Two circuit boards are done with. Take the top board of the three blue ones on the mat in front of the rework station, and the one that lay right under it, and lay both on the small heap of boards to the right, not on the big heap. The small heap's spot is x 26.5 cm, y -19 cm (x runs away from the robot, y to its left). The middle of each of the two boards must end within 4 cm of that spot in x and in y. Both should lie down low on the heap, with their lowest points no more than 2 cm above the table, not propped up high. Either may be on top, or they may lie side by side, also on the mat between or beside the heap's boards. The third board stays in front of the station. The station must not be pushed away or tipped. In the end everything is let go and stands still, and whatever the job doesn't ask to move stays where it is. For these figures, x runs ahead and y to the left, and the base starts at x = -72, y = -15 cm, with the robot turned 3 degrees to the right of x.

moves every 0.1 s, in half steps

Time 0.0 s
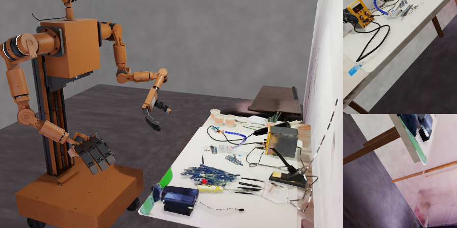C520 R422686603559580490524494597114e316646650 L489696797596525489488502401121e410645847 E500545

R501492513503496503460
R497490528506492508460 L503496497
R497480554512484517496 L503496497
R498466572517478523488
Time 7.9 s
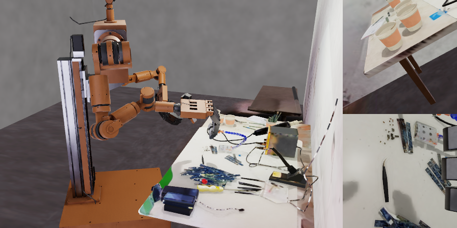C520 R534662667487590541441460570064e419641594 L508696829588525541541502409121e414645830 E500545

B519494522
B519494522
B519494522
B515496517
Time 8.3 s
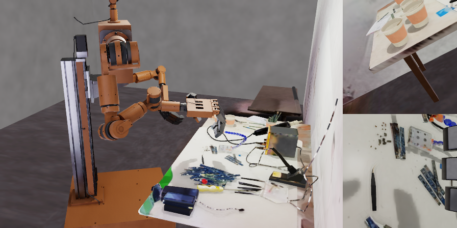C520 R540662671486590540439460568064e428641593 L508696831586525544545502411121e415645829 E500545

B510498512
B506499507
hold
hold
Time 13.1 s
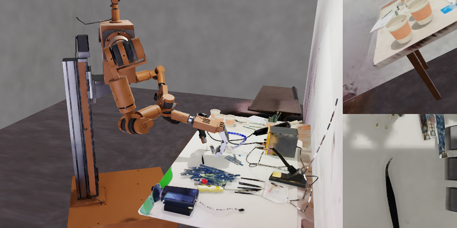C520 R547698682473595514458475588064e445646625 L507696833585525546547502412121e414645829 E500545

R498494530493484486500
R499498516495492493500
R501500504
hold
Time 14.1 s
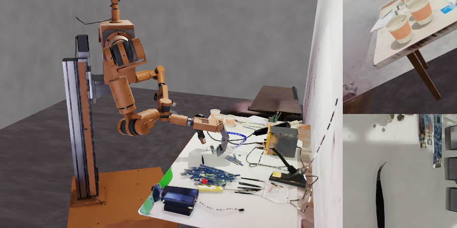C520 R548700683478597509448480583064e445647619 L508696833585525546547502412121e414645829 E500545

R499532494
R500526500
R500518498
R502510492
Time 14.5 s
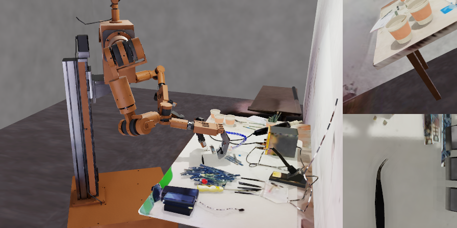C520 R548704682478597510447479582064e446647617 L508696833585525546547502412121e414645829 E500545

R504504482498496502500
R505502464500490502500
R507502448500486500500
R507504428498478500500
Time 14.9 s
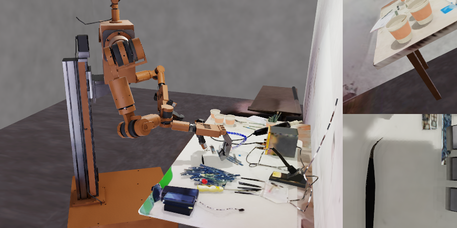C520 R549704676477597508439479576064e446645606 L507696833585525546547502412121e414645829 E500545

R507504418498472500500
R511504408498464500500
R517504408498456502500
R529502410498452502500
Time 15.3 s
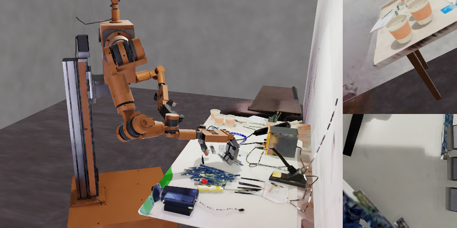C520 R552705659475597502420478556064e450637581 L508696833585525546547502412121e414645829 E500545

R537500422498452500500
R523502448495468497500
R526506454491470496500
R537502459496464499500
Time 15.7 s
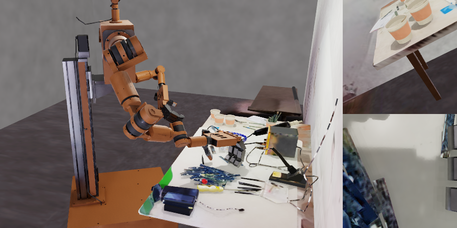C520 R557705649475597498409477534064e460627568 L508696833585525546547502412121e414645829 E500545

R538502455493468496500
R532500464493476494500
R517484485495488497500
R506476493e501484494 Le498490500
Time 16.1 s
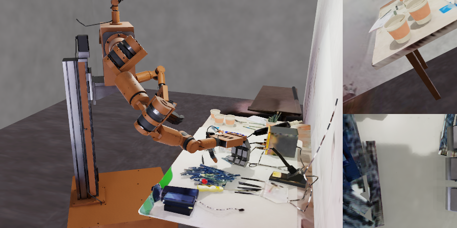C520 R561704644477597490405480522064e468622564 L508697833586525546547502412121e415647829 E500545

R496474509500512502500e461508512 Le498482500
R491474523502524502500 L500492502
R489460596510518500500
R482474578509522504500
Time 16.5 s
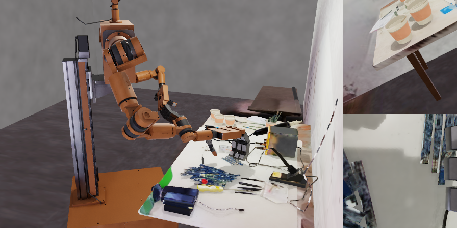C520 R562698650479597491407483532064e456631573 L508696833585525546547502412121e415645829 E500545

R471504504506530511500e369580663
R465510509502544513500e364556748
R472502525496534507500
R461498582504548511500
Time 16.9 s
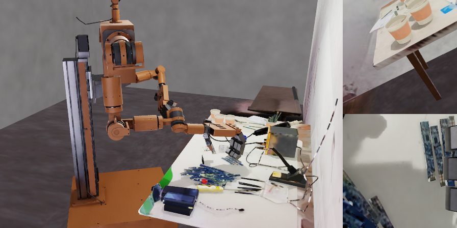C520 R557696657472596501421477557064e431643622 L508696833585525546547503412121e415645829 E500545

R460498616502570511500
R453504643510574500500e439406729
R469500592502544511500e473458572
R467506593507560518500e510500512
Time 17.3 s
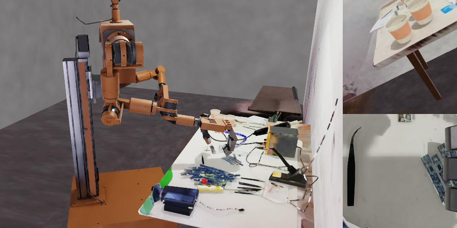C520 R555694673477597510444478580064e423633659 L508696833585525546547502412121e415645829 E500545

R461510600510562522500
R449526598508554528500
R466520556505526517500e534508503
R496500511502506502500
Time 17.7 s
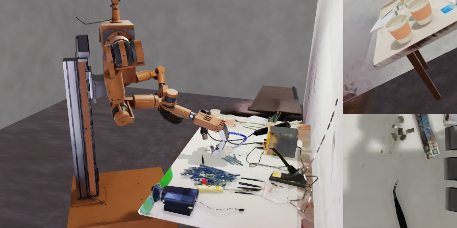C520 R549697688470593522470469590064e429634661 L508696833585525546547502412121e415645829 E500545

hold
hold
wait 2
R486504499
R472508498500498500500
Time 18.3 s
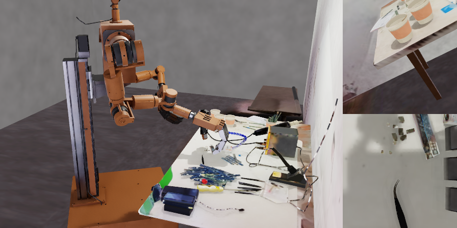C520 R548697688470593522470469590064e428634660 L508696834585525546547502412121e414645829 E500545

R472512498500496502500
R478514499e497522456
R487520501e515530448
R495530497
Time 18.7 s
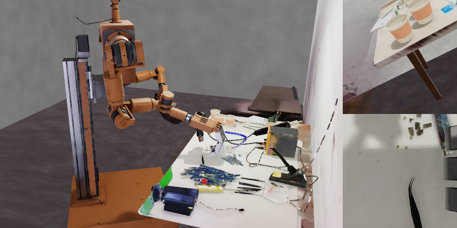C520 R543700688469593521468469590064e427637653 L508696834585525546547502412121e414645829 E500545

R499524496
R496518499e516516471
R506510501e525518468
R516504499
